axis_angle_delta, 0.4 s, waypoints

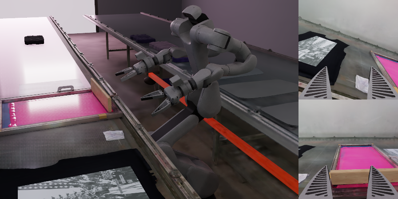R 221 -267 224, 94 -2 -34, -2 -100 0, 119. L 219 252 213, 93 -3 -36, 9 -94 32, 119. Base. Camera 774 1751 833, -33 -88 -34, -94 35 0

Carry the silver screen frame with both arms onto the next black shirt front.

left position: 0.0 0.0 0.0
base: 1.5 -1.3 0.0
